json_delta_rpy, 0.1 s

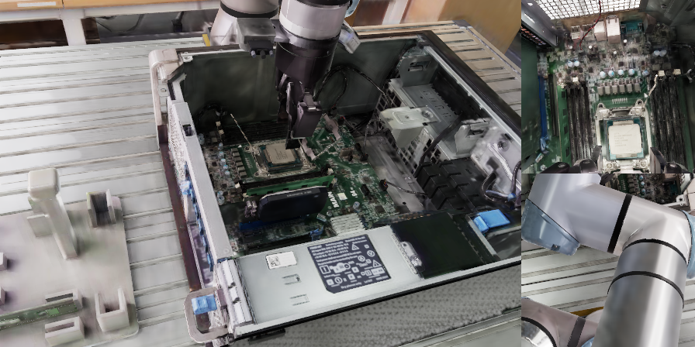R 328 -34 84, 0 0 -100, -99 11 0, 52. Camera 764 -267 510, -62 28 -73, 30 95 11

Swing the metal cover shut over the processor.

{"arm": {"position": {"x": 0.2, "y": 3.0, "z": 1.2}, "rotation": {"roll": 0.0, "pitch": 0.0, "yaw": -3.8}, "grip": 0.61}}
